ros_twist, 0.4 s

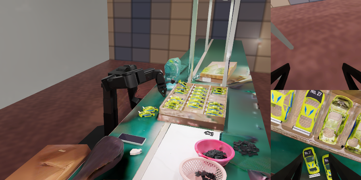R 539 -143 150, 23 10 -97, 35 -94 -1, 47. L 610 263 -228, 84 8 -53, 1 -99 -12, 99. Base. Camera 946 -1832 815, -33 88 -34, 93 36 0

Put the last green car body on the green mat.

right_twist: {linear: {x: 0.140, y: 0.030, z: -0.008}, angular: {x: 0.01, y: 0.02, z: -0.25}}
right_gripper: {position: 0.049}
left_twist: {linear: {x: 0.000, y: 0.000, z: 0.000}, angular: {x: 0.00, y: 0.00, z: 0.00}}
left_gripper: {position: 0.099}
cmd_vel: {linear: {x: 0.000, y: 0.000}, angular: {z: 0.000}}
